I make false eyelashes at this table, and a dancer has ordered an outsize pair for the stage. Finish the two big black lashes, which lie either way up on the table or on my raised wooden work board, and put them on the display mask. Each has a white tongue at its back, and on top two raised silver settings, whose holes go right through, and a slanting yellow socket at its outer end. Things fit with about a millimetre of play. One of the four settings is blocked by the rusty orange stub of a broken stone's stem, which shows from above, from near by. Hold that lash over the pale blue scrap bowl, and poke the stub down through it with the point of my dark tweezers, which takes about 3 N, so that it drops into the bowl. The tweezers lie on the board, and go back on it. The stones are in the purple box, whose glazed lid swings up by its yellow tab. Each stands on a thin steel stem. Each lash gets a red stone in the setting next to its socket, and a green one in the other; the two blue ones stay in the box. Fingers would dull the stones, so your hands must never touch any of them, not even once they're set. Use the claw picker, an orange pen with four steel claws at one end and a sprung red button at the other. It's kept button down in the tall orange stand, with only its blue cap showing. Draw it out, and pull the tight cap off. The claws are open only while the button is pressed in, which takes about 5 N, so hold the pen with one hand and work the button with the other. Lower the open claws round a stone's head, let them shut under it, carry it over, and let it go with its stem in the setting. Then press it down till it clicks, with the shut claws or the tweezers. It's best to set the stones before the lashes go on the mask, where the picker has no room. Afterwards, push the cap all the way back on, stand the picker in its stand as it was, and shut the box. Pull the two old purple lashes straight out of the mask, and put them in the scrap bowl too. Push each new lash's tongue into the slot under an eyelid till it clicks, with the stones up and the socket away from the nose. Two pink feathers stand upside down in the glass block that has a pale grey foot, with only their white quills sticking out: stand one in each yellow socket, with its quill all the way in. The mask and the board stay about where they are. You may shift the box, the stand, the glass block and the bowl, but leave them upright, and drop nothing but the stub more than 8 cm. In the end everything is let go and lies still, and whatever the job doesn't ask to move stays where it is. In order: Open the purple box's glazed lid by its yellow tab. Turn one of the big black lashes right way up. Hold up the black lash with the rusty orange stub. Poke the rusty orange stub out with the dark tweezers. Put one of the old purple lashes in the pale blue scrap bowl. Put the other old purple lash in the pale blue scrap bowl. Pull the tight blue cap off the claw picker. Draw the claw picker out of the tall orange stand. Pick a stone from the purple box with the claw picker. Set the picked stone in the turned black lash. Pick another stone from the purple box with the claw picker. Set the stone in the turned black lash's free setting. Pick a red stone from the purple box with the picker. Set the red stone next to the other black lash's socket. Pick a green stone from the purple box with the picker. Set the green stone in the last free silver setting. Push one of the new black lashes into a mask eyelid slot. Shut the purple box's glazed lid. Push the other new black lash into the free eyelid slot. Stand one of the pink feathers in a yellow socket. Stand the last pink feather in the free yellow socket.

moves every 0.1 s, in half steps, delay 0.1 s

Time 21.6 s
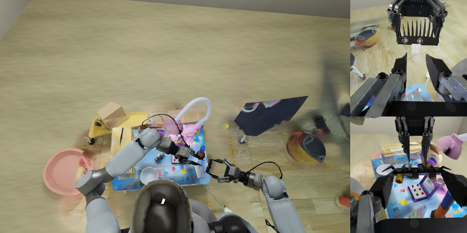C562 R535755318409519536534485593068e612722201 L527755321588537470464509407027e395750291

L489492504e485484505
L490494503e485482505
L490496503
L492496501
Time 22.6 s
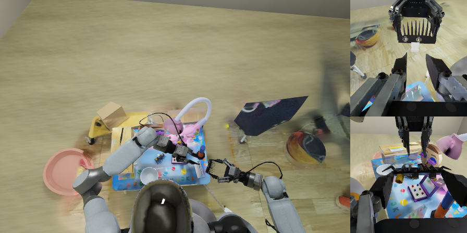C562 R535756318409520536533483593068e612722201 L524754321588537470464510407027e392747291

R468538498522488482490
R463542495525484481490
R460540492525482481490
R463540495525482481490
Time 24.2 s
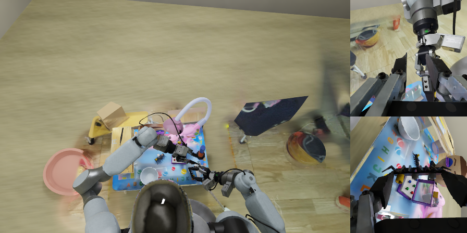C562 R513787316417552522464422551068e611737214 L524754322588537470464510407027e392747291

R474516498528482482490e518488523
R475520495528482482490
R475516495526482483490
R475514495526482483490e521484527
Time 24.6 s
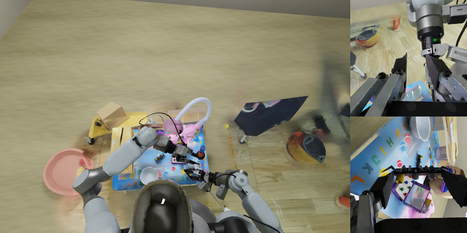C562 R509791316422559523448420528068e611738217 L524754322588537470464510407027e392747291

R476512497529482484490e533472536
R479518492526480483490
R480516496526482483490
R479512499528482482490e523480537
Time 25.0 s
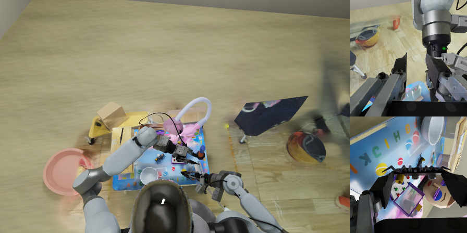C562 R506795316428564526435424504068e614736221 L524754322588537470464510407027e392747291

R478512497527482485490e530472545
R482514495526480483490
R482516497526482483490
R481512500528482482490
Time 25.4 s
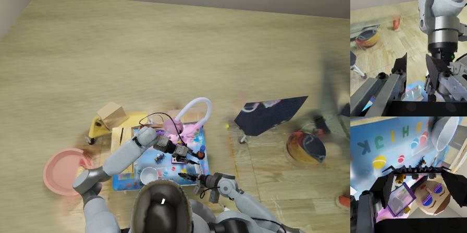C562 R503799317433568531426436481068e617734227 L524754322588537470464510407027e392747291

R480512498526482483490e510496530
R481512500527482485490e511494534
R485518499526480483490
R485520499524480484490
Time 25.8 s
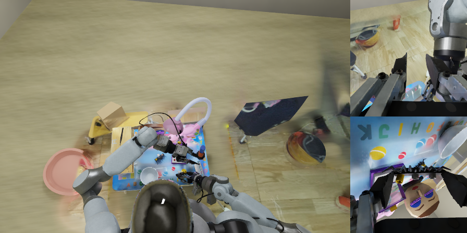C562 R501802318438569537422452459068e618735232 L524754322588537470464510407027e392747291

R486520502526482483490
R486522502526482483490
R484524501524480484490
R487528504524480484490
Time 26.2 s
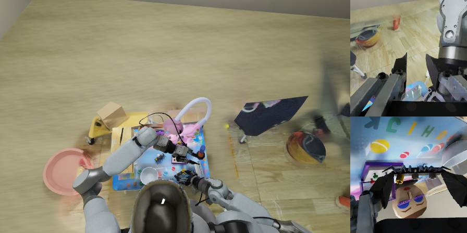C562 R498806319442569543424473440068e617737235 L524754322588537470464510407027e392747291

R489530504524482484490
R489528504520484485490
R490520501513488489490
R492516501508490493490
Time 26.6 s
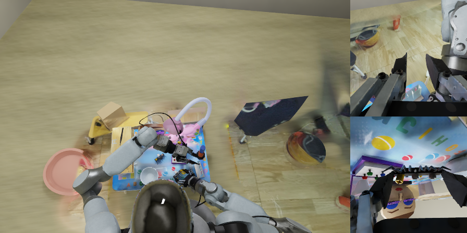C562 R496811321444568547431493428068e616740238 L524754322588537470464510407027e392747291

R494516500509492495490
R494516502507492496490
R494514500505492496490e501502515
R497512503507494496490
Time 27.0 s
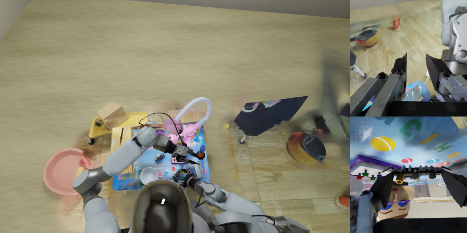C562 R495814321444568548435500424068e615742239 L524754322588537470464510407027e392747291

R496514501508494493490
R497512499505496496490
R497506499
Re503496510
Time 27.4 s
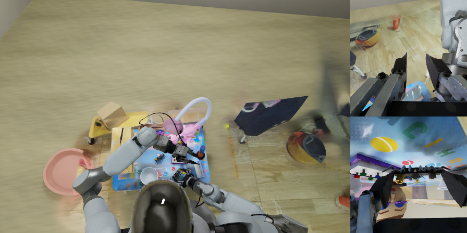C562 R495816322445567549437506422068e615742241 L524754322588537470464510407027e392747291

Re503496510
hold
hold
hold
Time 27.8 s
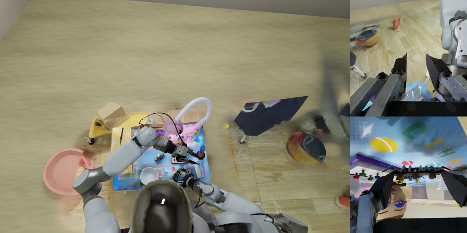C562 R495816322444567549438506422068e615742242 L524754322588537470464510407027e392747291

R502516499
R502530499
R501530497
R502522499
R500512500e502498512
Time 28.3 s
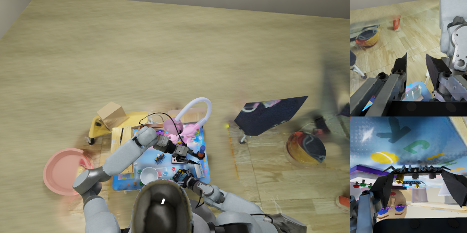C562 R495821322445567549437506422068e614743242 L524754322588537470464510407027e392747291

R500510500e503498516
R500506500500500500515
R500504500500500500515
R499500498500500500512
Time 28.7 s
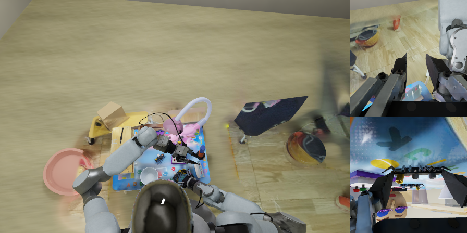C562 R495822322445567549437506422073e615743244 L524754322588537470464510407027e392747291

hold
hold
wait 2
R504466494
R511432490
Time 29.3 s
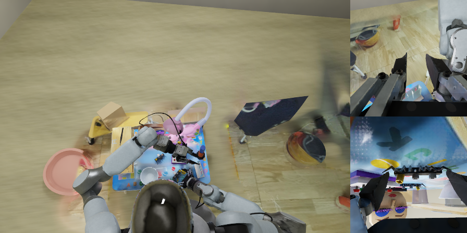C562 R496821322445567549437505422082e615742244 L524754322588537470464510407027e392747291

R505400496
R497390499
R494426502
R494470502
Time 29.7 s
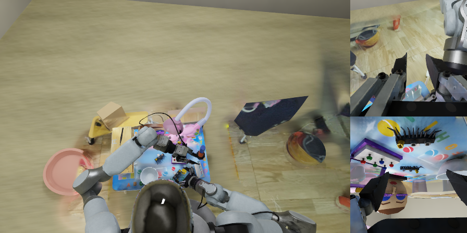C562 R497805320445567549437505422082e620734244 L524754322588537470464510407027e392747291

hold
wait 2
L501498497e499498503
L503496497498500501500e494488508
L506492492494500502500e491472518
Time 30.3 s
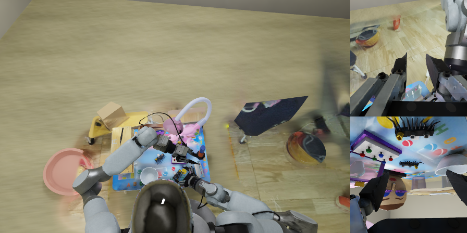C562 R497803320445567549437505422082e620733245 L524753322588537470464509407027e391746292

L509492489491502505500e486458528
L506494487490500509500e484444535
L503498495487498513500e480430536
L495504497484496516500e476418535
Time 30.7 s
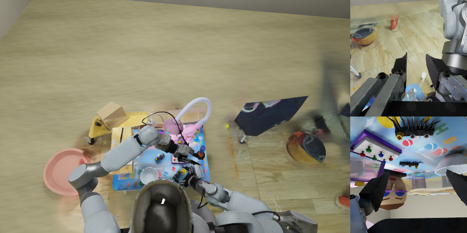C562 R496803321445567549437506422082e620733245 L526751320586538467464501407027e388736297

L488512508483490518500e475408533
L476520523482484523500e471398526
L464526533479478526500e473392519
L450528548480472528500e472388511
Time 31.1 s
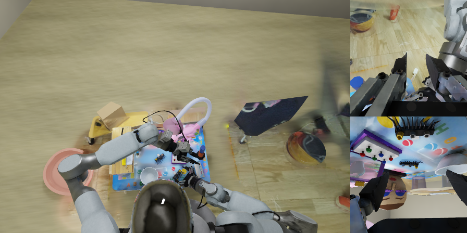C562 R496803321445567549437506422082e620733245 L523752322584544469474484405027e383717303

L435534559480466530500e473386501
L422532570480462530500e474386492
L407530577480458530500e475388481
L393526586482454529500e476394472
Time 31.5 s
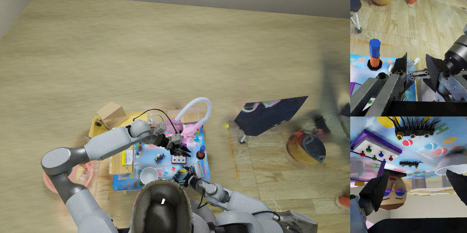C562 R496803321445567549437506422082e620733245 L510757335580557482503466406027e378694302

L383520585483452526500e477402463
L378514578485450524500e480410458
L378506570486452521500e481420456
L382500558487456517500e485432454
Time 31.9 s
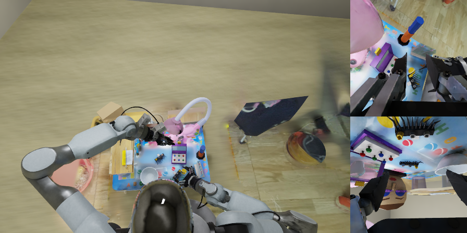C562 R496803321445567549437506422082e620733245 L488759351572569502542459419027e373675295

L390498549490460514500e486444456
L401496539491464511500e489454459
L421494528492472509500e491464467
L440496517494480506500e494474477
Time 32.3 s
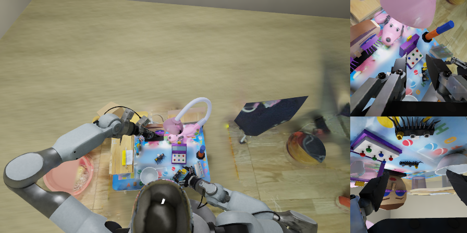C562 R496803321445567549437506422082e620733245 L467758361564575515565458437027e371664287

L463500510497488503500e498486486
L484502503e498494494
L496502499
hold
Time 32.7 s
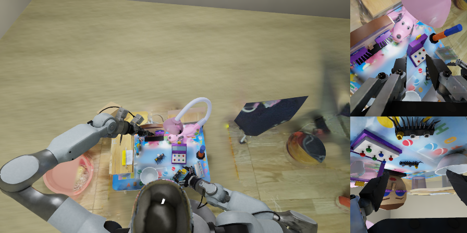C562 R496803321445567549437506422082e620733245 L461757363561577519571458443027e370661284

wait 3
L492514502497496503500e506496506
L467546515491484511500e524484522
L428584532485472524500e547470539
L383608542481460538500e566462552
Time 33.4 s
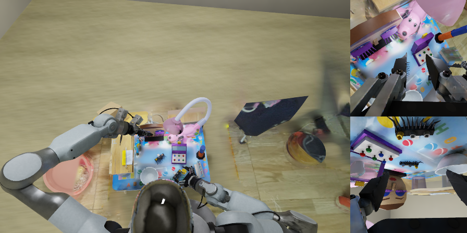C562 R496803321445567549437506422082e620733245 L457763365555581519577459451027e374659287

L342608545482454548500e577458555
L318586543487454551500e582460551
L313556540493456551500e579464543
L340526531497464543500e568472533
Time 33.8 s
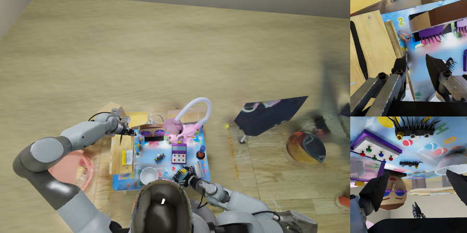C562 R496803321445567549437506422082e620733245 L426783373519596521597484484027e388651297

L397504519499478528500e544482519
L457498510500492513500e519492506
L491498505
hold
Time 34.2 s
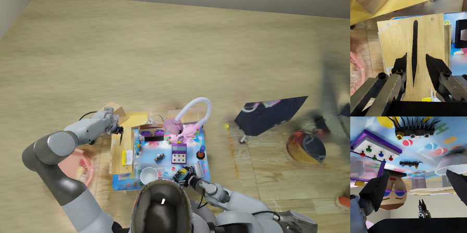C562 R496803321445567549437506422082e620733245 L409785376500598522600500498027e396648301

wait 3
R499500503e499502503
R491500511497504503500e495510510
R482502521494508506500e488522521
R471504528492510509500e481532532
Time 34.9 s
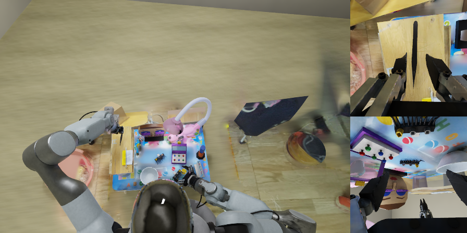C562 R495802322444567550436503424082e619735247 L409785376500598522600501498027e396648301

R461506536491512511500e476536544
R450506540489512512500e469540559
R442506540487512513500e463540573
R433508541486510509500e457536588
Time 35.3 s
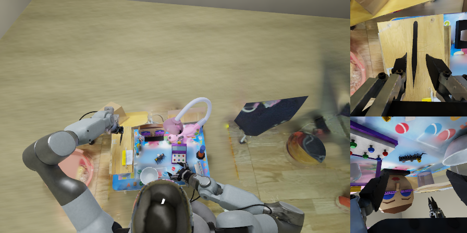C562 R486803329443566549429491430082e614742257 L409785376500598522600501498027e396648301

R430510538485506505500e451528602
R426510533485504501500e446516612
R432514531488502496500e442502618
R437516525488498489500e439486623
